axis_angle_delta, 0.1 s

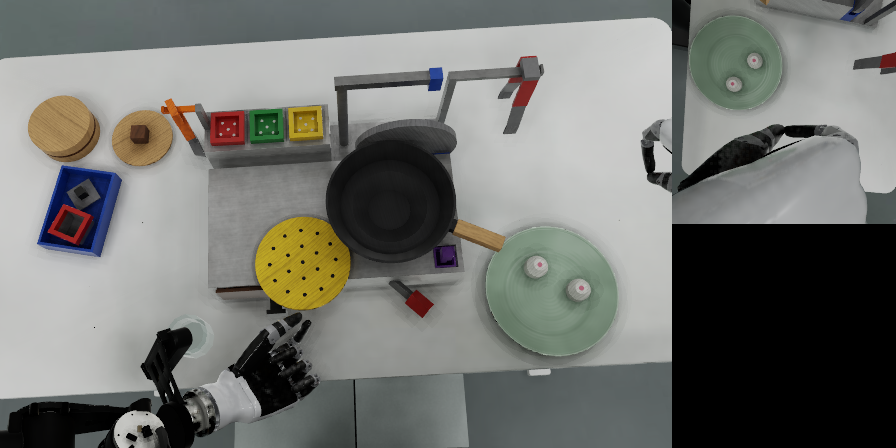R 394 -345 216, 6 19 -98, 98 16 9, 0, tips -1 134 189, -1 159 210, -15 120 159, -37 126 154, -58 132 150. L 274 58 67, 76 -64 7, -11 -24 -97, 30, tips 6 103 200, 7 168 213, 18 115 159, 40 119 155, 62 123 151. Camera 150 -4 866, 30 1 -95, -5 -100 -3

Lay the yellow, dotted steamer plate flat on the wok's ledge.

right position: 0.0 0.0 0.0; thumb: 0.0 0.0 0.0; index: 0.0 0.0 0.0; little: 0.0 0.0 0.0
left position: 0.3 0.0 0.0; rotation: 0.63 0.00 0.77 0.1; gripper: 2.8
